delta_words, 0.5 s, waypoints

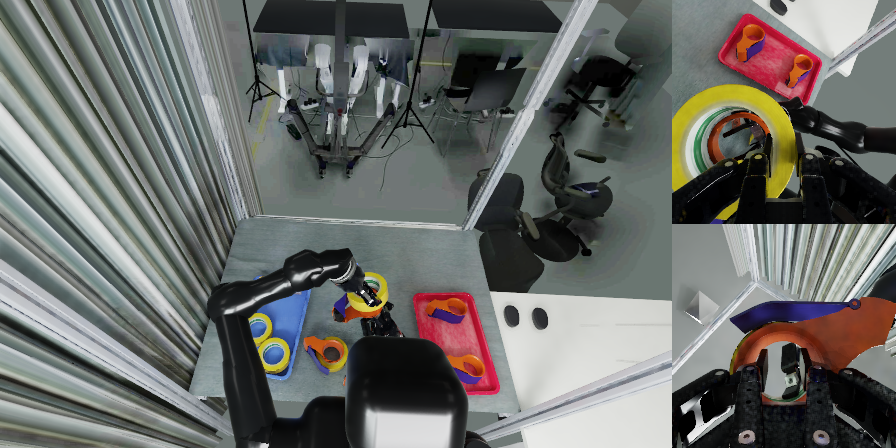R 111 941 447, -52 -78 35, -61 5 -79, 32. L 123 847 413, 57 82 -5, 39 -33 -86, 23. Camera 1284, 1 78 62, 100 -2 0

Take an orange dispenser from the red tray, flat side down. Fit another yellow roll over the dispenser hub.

R right 0 open 40 L left 1 down 12 away 9 tipaway 0 close 23
